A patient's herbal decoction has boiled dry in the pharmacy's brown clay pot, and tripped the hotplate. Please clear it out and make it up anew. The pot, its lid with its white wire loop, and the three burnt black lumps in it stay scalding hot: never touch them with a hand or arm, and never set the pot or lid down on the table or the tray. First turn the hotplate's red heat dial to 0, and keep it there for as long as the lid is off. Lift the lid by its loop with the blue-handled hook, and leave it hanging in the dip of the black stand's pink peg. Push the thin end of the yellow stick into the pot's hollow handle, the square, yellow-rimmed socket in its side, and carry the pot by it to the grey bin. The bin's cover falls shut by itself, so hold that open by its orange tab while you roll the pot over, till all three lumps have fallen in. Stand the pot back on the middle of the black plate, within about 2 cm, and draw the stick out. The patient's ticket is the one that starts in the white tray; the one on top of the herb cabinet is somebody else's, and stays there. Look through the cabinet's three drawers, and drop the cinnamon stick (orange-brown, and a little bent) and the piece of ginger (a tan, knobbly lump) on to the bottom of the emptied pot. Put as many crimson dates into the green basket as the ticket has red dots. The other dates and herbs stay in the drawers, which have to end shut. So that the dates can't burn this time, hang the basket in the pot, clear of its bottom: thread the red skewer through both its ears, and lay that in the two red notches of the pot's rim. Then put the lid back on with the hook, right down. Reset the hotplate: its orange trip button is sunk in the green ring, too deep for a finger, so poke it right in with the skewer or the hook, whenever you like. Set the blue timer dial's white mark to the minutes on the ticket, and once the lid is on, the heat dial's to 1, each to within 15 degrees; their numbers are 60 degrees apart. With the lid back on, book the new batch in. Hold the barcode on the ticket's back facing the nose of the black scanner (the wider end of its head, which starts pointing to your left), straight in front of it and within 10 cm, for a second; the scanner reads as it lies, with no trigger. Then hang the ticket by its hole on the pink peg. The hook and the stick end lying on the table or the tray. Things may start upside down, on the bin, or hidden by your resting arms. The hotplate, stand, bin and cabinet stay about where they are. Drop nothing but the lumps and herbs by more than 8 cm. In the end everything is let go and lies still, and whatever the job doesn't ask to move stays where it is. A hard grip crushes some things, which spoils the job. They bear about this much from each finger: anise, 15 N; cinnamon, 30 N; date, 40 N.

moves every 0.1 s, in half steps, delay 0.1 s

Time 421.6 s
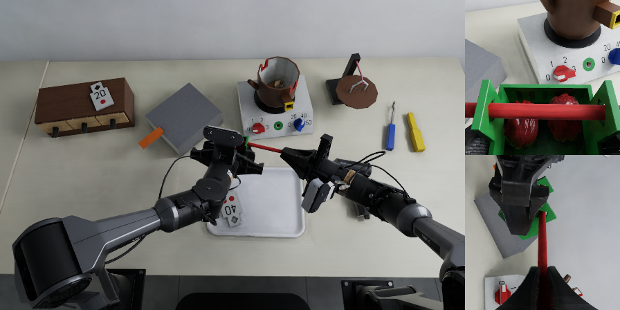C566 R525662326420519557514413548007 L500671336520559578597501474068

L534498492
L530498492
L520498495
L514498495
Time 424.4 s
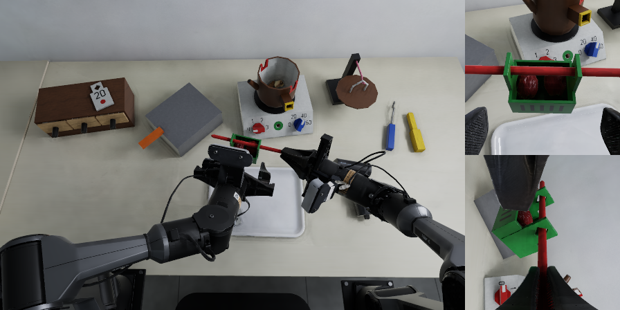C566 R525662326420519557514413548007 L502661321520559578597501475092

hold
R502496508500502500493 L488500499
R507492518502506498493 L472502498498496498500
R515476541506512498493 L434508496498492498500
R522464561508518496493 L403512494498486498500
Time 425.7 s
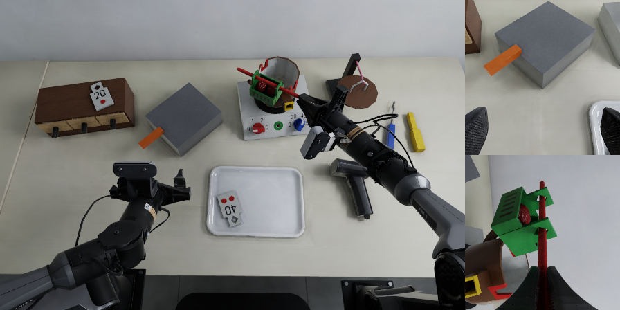C566 R538650361447514584519406527007 L446666316499561579600500502092

R534522600513530491493 L389516489498488498500
R534526596513530491493 L407514492498490498500
R522528567510520493493 L430510494498494498500
R512530539506512498493 L442506498500496498500
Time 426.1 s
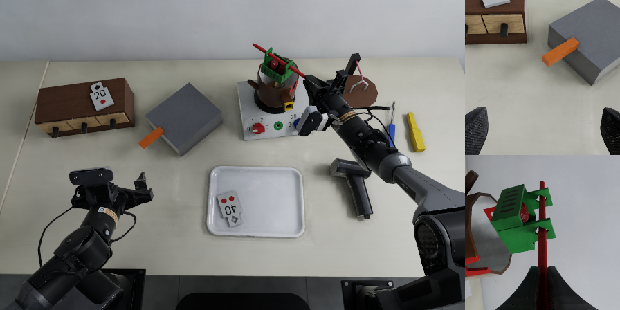C566 R543656375461512591518404520007 L429668314492562578599499511092

R501522516504504500493 L452504499
R494510506 L456502501502498500500
R492500502506498502493 L466498504
R494496500 L470496504506498500500
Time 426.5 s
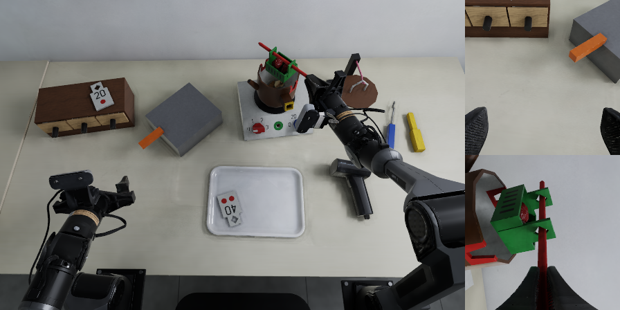C566 R544658376462511592518403519007 L421670313490564577599500513092

R494496500 L478494507506500500500
R494498500 L484492507506500498500
R496500500 L491490509506500500500
R496500500 L495492508506498500500
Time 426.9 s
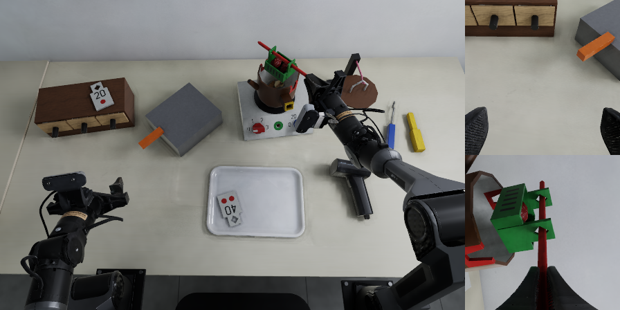C566 R543658376461510592518403518007 L420670313491563577599499512092

L495492508
L495494508
L495492508
L497492508
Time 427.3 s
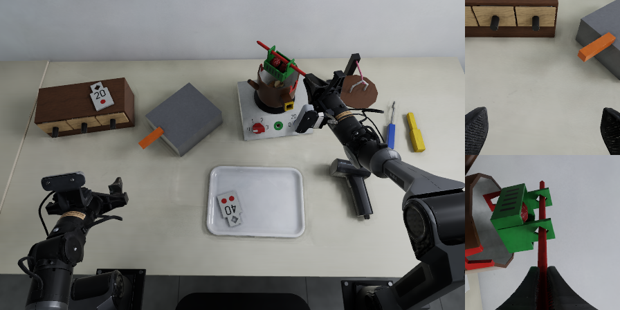C566 R543658376461510592518403518007 L419670313491563577599500512092

L496494506
L498496504
hold
hold
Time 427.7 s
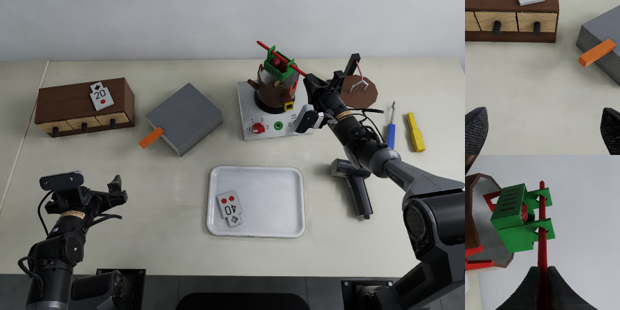C566 R543658376461510592518403518007 L419669313490561579599499513092

hold
hold
R500502498
R500504496500502500493
R500512494
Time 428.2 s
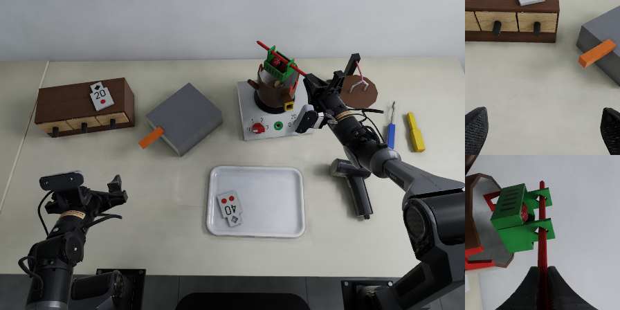C566 R543659376462510592518403518007 L419669314490561578599499513092

R500520494
R500528496
R500534498
R500536500
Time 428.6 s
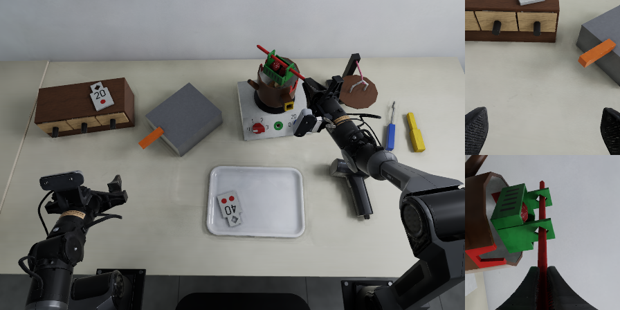C566 R543663375462510592518403518007 L419670314490561578599499513092

R500536500
R502530500
R502524500
R500516500
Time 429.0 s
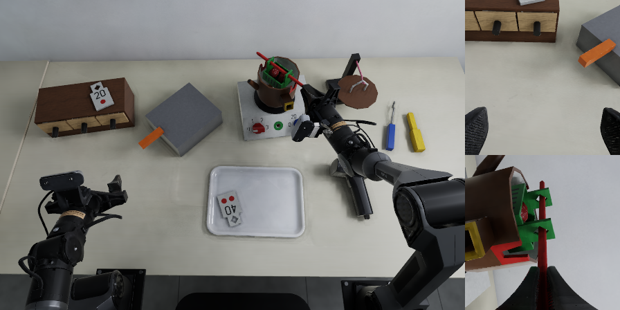C566 R543668375462510592518403518007 L419670314490561578599499513092

R502510500
R502504500
hold
hold
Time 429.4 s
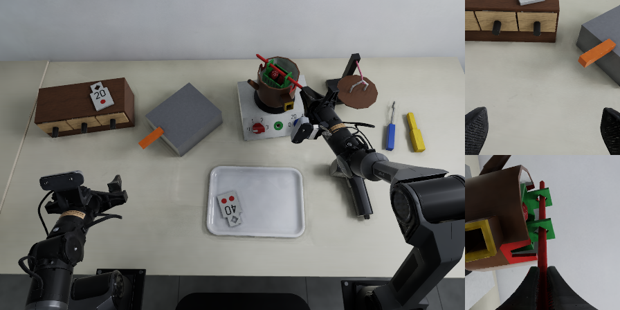C566 R543670375462510592518403518007 L419670314490561578599499513092

hold
R502504500
R502506500500502498493
R502514500
R502518500
R498524500
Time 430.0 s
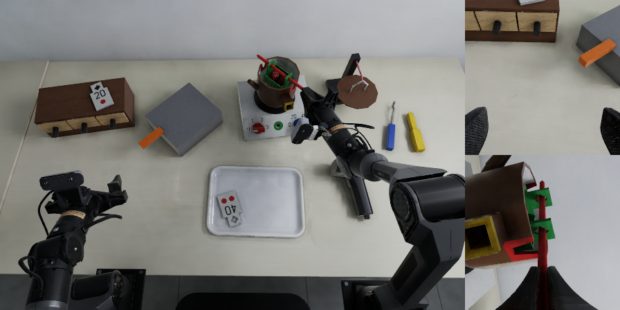C566 R543672375463510592518403518007 L419669314490561578599499513092

R498526500
R498524498
R498520498
R498512500
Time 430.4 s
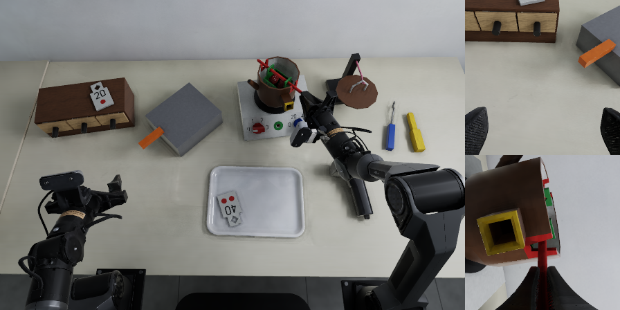C566 R543676375463510592518403518007 L419669314490561578599499513092

R498508500
R498504500
hold
hold
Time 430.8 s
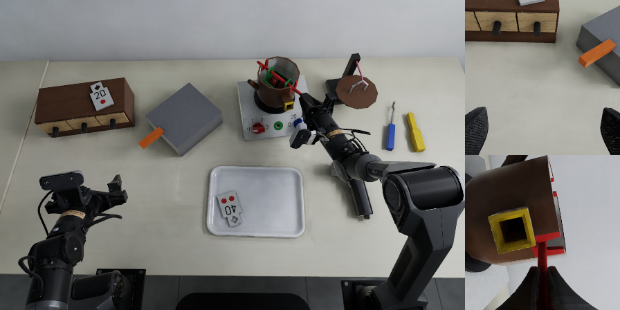C566 R543677375463510592518403518007 L419669314490561578599499513092

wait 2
R498500500500502500519
R498500500500502500519
R500500500500500500514
hold
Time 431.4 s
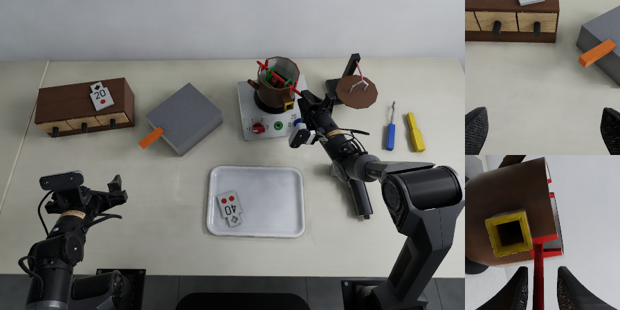C566 R543676375463509593518403516025 L419669314490561578599499513092

R502504500
R500504498
R503504492
R507502484
R514500463
R523492448
R532484438500502502500
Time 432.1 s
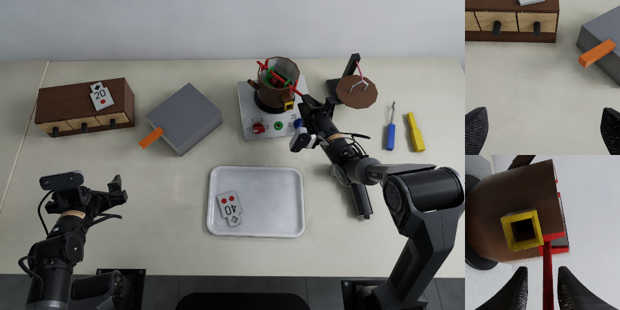C566 R544677370463511592518403519025 L419669314490561578599499513092

R538480433
R567462454485516519516
R595448476472528536516
R616480495461540553508
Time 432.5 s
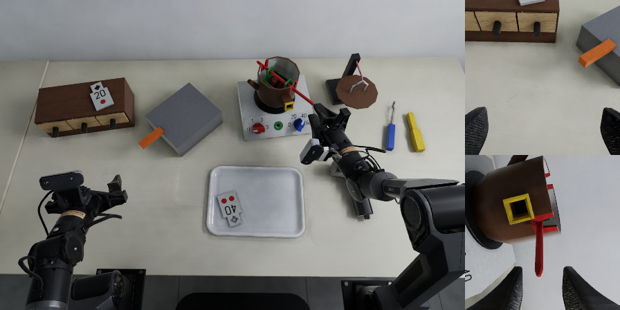C566 R553671362468513594527406522040 L419669314490561578599499513092

R624524500456548561500
R622560496456550563500
R622568490458554565500
R621568482462556567500
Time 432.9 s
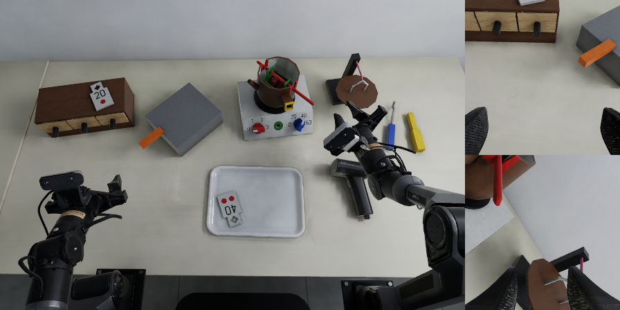C566 R575677362489528595566431528040 L419669314490561578599499513092

R621574476464558568500
R616576469468560568500
R612578463470562568500
R605576455474564566500
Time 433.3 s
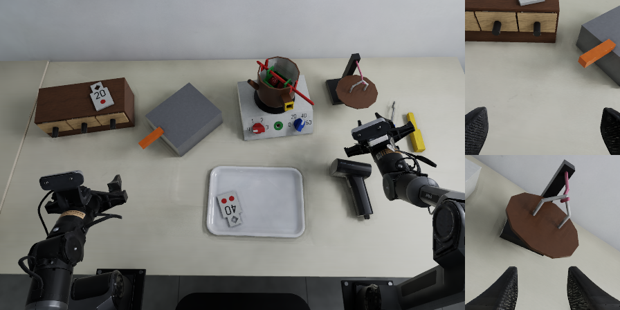C566 R593687358507543590593464510040 L419669314490561578599499513092

R601572452476564564500
R583564453479556555500
R569556456483550549500
R548544465488536535500
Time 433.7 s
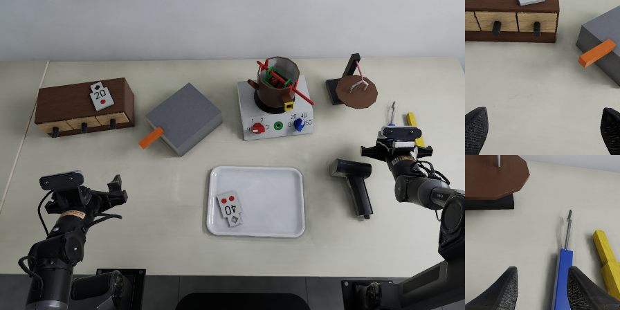C566 R606695352519554582598492482040 L419669314490561578599499513092

R532534472492526525500
R519524481493514512500
R509518485494508506500
R505514490494504504500
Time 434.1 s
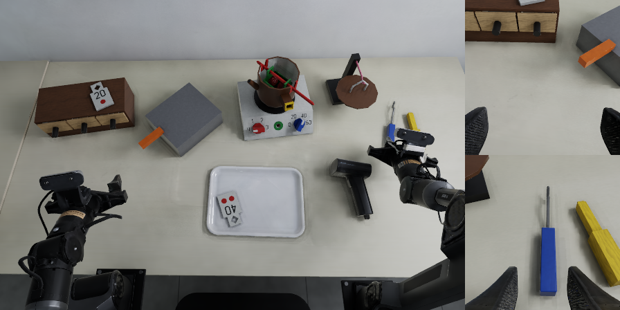C566 R609697350521556580597498475040 L419669314490561578599499513092

R505514490496504502500
R503514490496502502500
R503512492
R504508494
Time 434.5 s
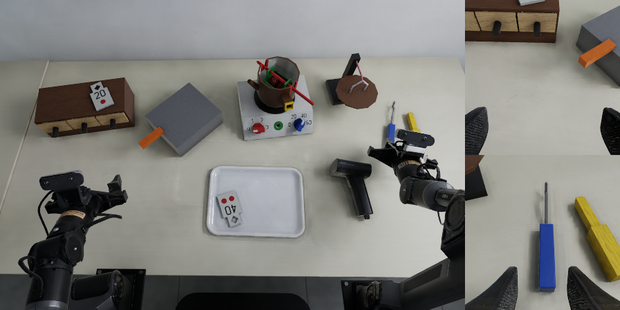C566 R609698349522558579597499474040 L419669314490561578599499513092

R502504498
R500504498
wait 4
R502506504
R505514510
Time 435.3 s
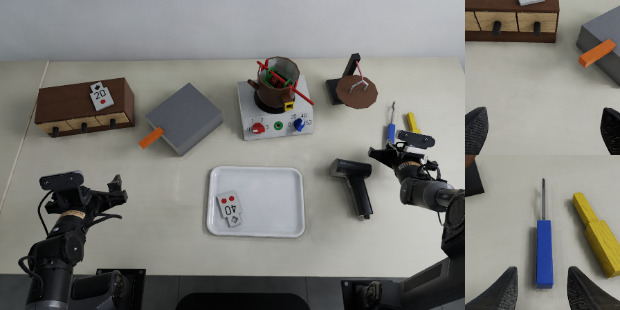C566 R610699349522559578596499474040 L419669314490561578599499513092

R509530523
R514540539502500500500
R517538547
R515534549
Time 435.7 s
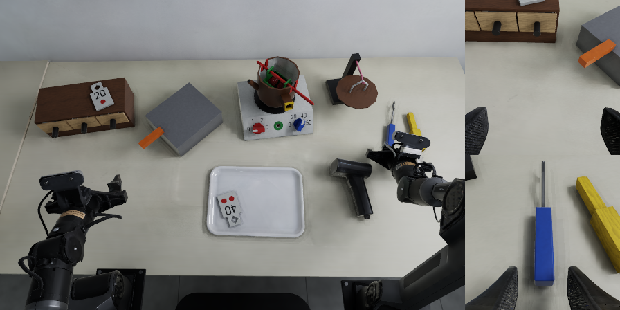C566 R611708352521561576596500474040 L419669314490561578599499513092

R513524541506500498500
R512518537506498498500
R508508530506498498500
R505504522
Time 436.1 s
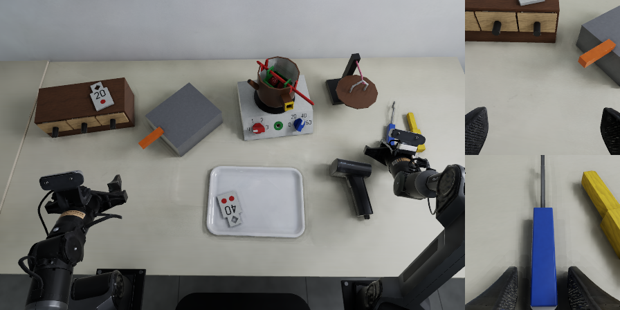C566 R613711357521560578596501474040 L419669314490561578599499513092

R503506510502500498460
R500504506500500498460
R500504502500500498474
R498504502500498500482
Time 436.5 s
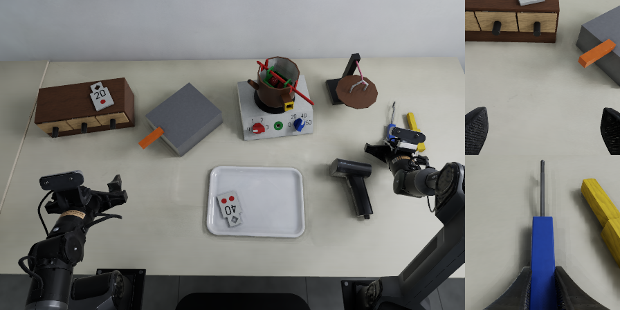C566 R613711358521559578596500474018 L419669314490561578599499513092

R500504502500500500483
R498504502500500500483
R500504500
R500504500
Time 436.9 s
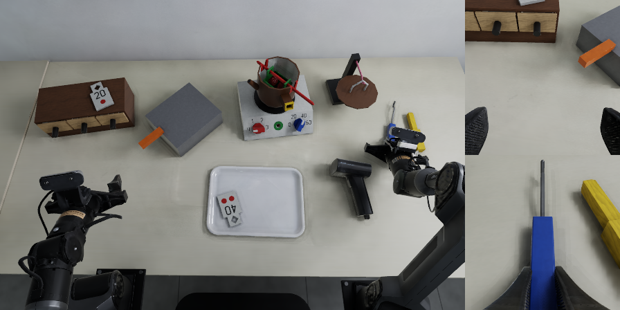C566 R613711358521558579596500474018 L419669314490561578599499513092

R500504500
R498504498
R500504498
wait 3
R498494498
R498486498
R500462496498500500490
R502440496496500500490
R508414469484498495490
R517390449475498490490
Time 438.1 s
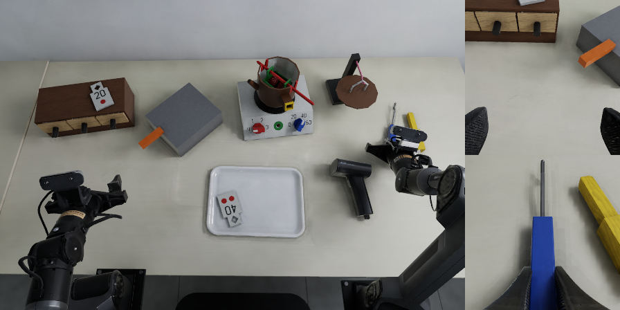C566 R613708356521564574596499473018 L419669314490561578599499513092

R517392415463494486490
R515410387455498483490
R513436417469496490490
R500462432478492495490
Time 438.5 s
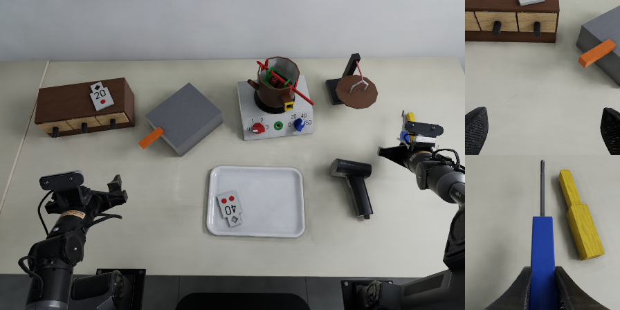C566 R615695340524579556597486478018 L419669314490561578599499513092

R471472452491480509490
R440472432489466519490
R427466450499462520490
R426462473509462517490
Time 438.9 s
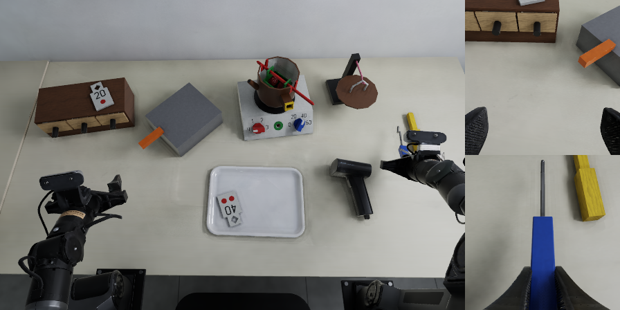C566 R607694331509585552599494492018 L419669314490561578599499513092

R433446514529466512490
R437430542543466509490
R455436555540476503490
R474448558530486500490
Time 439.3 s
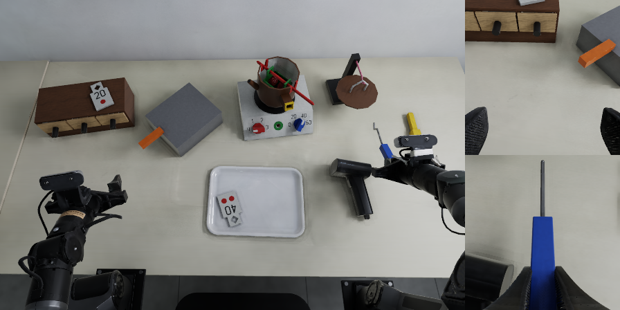C566 R597688335493577564600501510018 L419669314490561578599499513092

R489464543518496499490
R494474534510498499490
R497478522506500498490
R501480514506500498490
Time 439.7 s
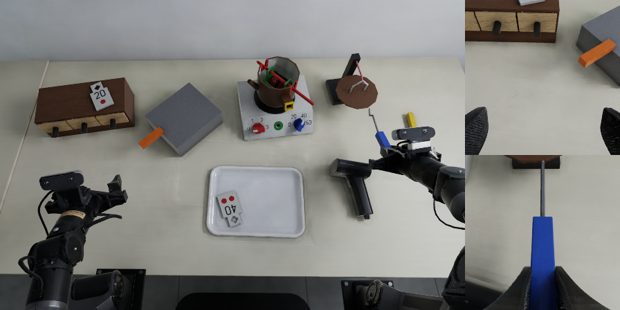C566 R595686340491573568599501512018 L419669314490561578599499513092

R503482510506500498490
R504482508506500496490
R502482508506500496490
R504482506506500496490
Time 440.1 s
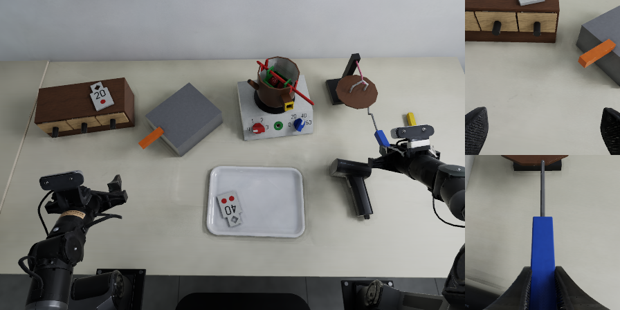C566 R595686340491573567599502512018 L419669314490561578599499513092

R504482506
R502484506
R502488504
R500492502
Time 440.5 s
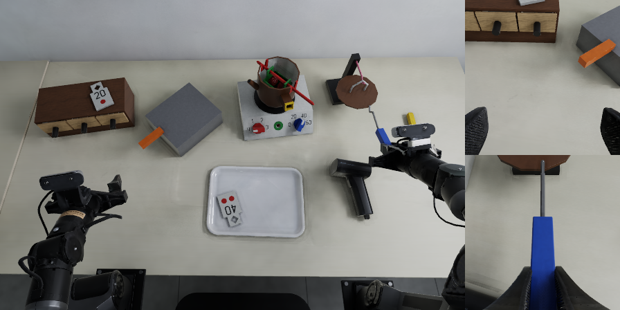C566 R596684341492572569599500512018 L419669314490561578599499513092

hold
hold
hold
hold
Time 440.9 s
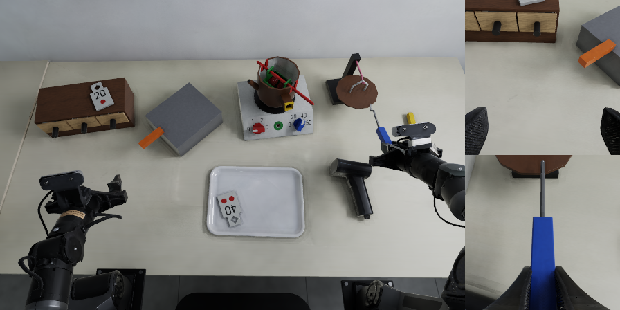C566 R595683341492571570599499512018 L419669314490561578599499513092

hold
R498500506
R497498512
R494496530498500502490
R491498543
R490504557494500504490
R488508561
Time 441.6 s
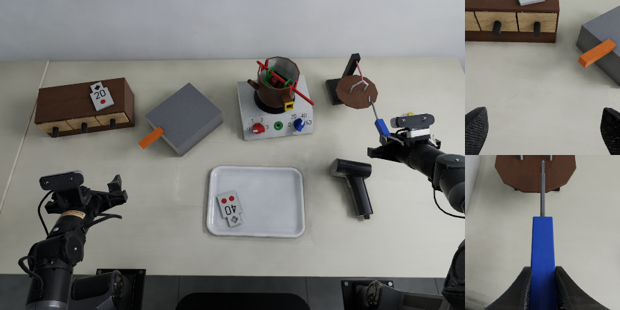C566 R593681349490571570599501513018 L419669314490561578599499513092

R490508565
R492508565
R497498546
R500490526
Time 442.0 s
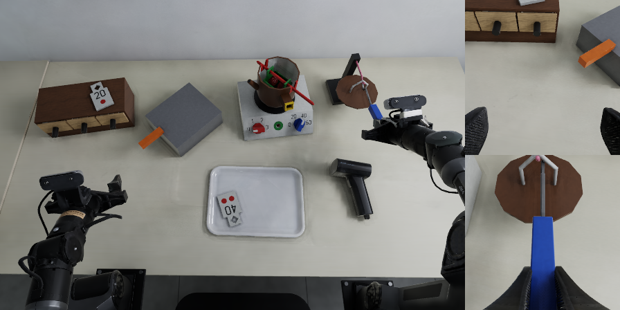C566 R592680358490571569599501513018 L419669314490561578599499513092

R501482508
R498480502
R498474500
R498466500
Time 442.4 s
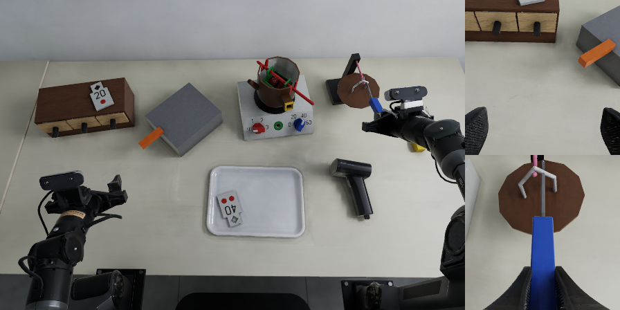C566 R592677360490573568599502513018 L419669314490561578599499513092

R500460500
R504456500
R505462484
R508472467
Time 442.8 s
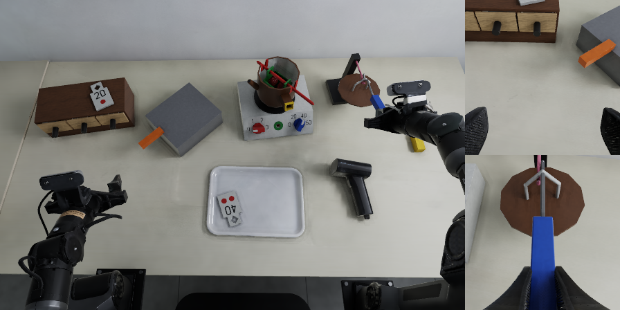C566 R591672358489573567599502514018 L419669314490561578599499513092

R511482453
R514494443
R514498439
R514498439
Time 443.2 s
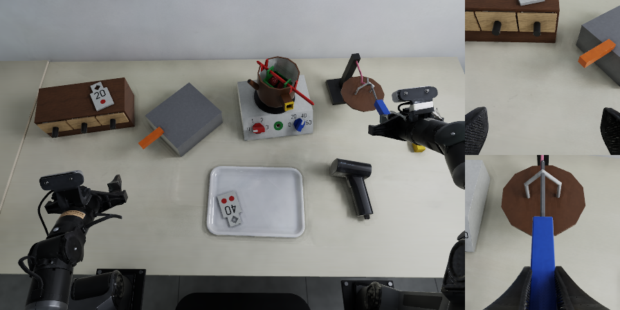C566 R592671349489573567599502514018 L419669314490561578599499513092

R513496445
R513496449
R511496457
R510498463
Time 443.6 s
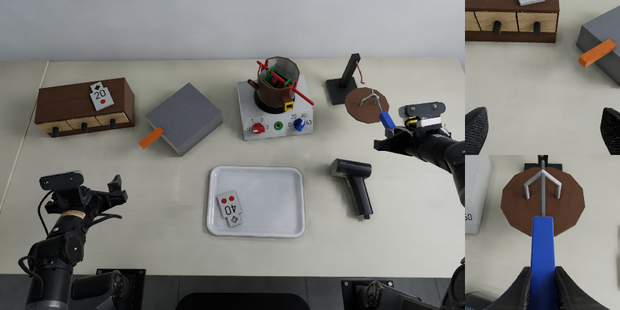C566 R593670342490573567599501514018 L419669314490561578599499513092

R506498474
R505498482
R505498490
R506498494
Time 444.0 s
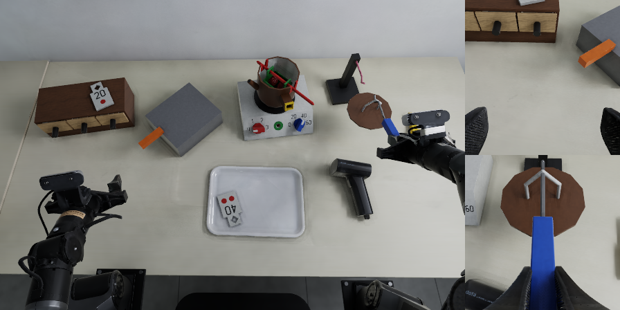C566 R594670339490573568599501514018 L419669314490561578599499513092

R504498496
R504498496
R504498498
hold
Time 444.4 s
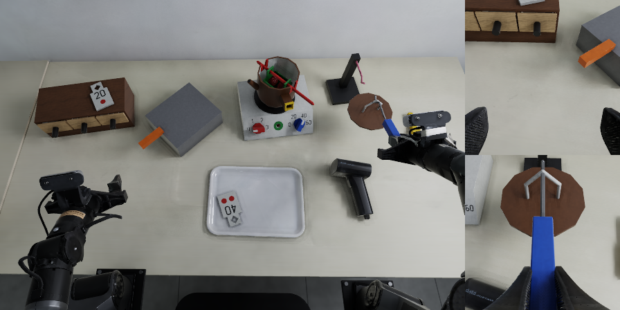C566 R594670338490573568599501514018 L419669314490561578599499513092

hold
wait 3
R496496496
R494494492
R485484481
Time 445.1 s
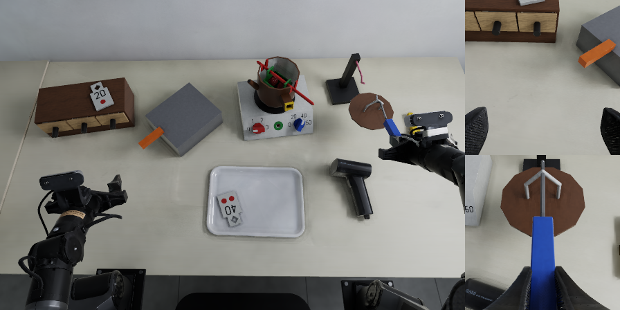C566 R594669338490572568599502513018 L419669314490561578599499513092

R476478473
R460466466498498500490
R444458465498496498490
R425454481498494498490
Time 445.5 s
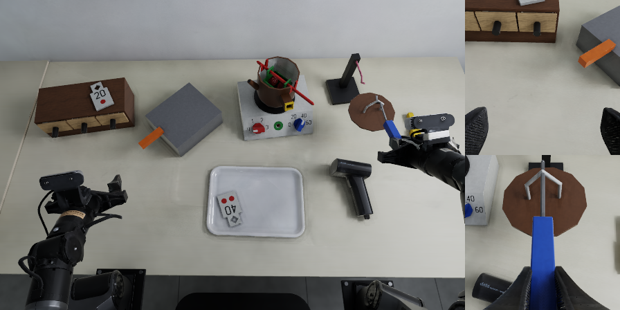C566 R587663333489572569599501514018 L419669314490561578599499513092

R414456497498494500490
R409458522500494500490
R408456538502496498490
R411456550504496498490
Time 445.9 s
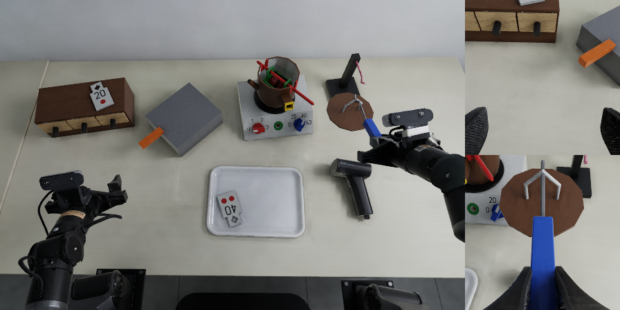C566 R573657333486573567598502519018 L419669314490561578599499513092

R411462556504498498490
R412466560504496498490
R410466560
R410470566504496498490
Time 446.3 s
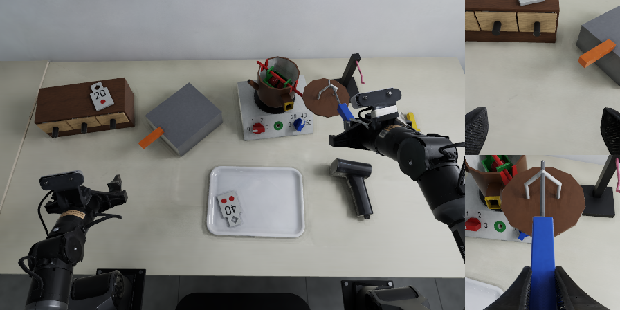C566 R558652341484573566598501522018 L419669314490561578599499513092

R410476570
R419488575504496498490
R425498577504496498490
R438506572506496498490
